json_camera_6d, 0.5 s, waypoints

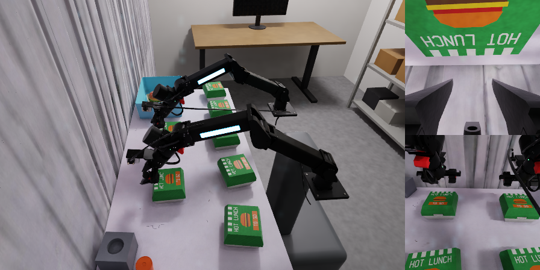R -237 -45 1178, -63 64 44, 9 62 -78, 61. L -217 153 924, -62 65 45, 8 61 -79, 60. Camera 794, 0 -78 -62
{"right": {"position": [-0.237, -0.045, 1.178], "rotation": [0.775, 0.448, 0.446, 0.087, 0.623, -0.778], "gripper": 0.061}, "left": {"position": [-0.217, 0.153, 0.924], "rotation": [0.785, 0.449, 0.427, 0.077, 0.613, -0.786], "gripper": 0.060}}

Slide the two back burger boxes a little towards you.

{"right": {"position": [-0.239, -0.044, 1.178], "rotation": [0.772, 0.451, 0.447, 0.087, 0.622, -0.778], "gripper": 0.060}, "left": {"position": [-0.217, 0.156, 0.927], "rotation": [0.789, 0.445, 0.424, 0.077, 0.613, -0.786], "gripper": 0.060}}
